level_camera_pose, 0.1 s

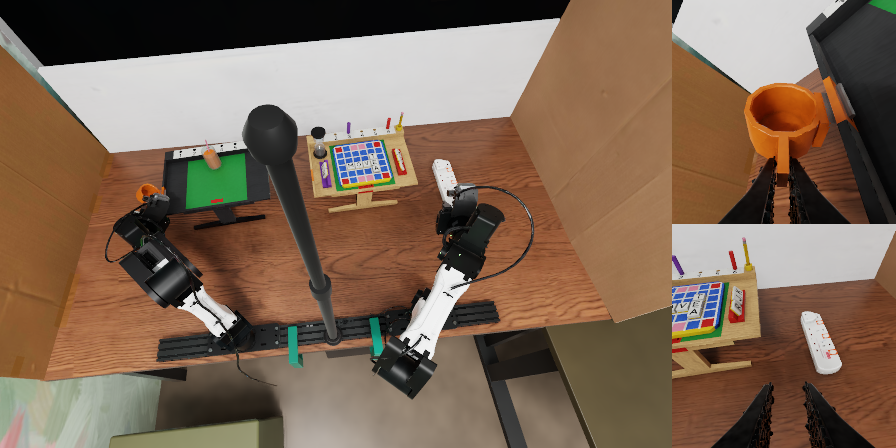R 283 761 471, 1 41 91, 100 -1 -1, 19. L -590 845 529, -40 22 89, 68 72 13, 6. Camera 1011, -2 88 48, 100 2 0
R571690368501541591600499499019 L352711382460522589568572513006

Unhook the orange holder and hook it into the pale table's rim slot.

L345710381455520587562577514000
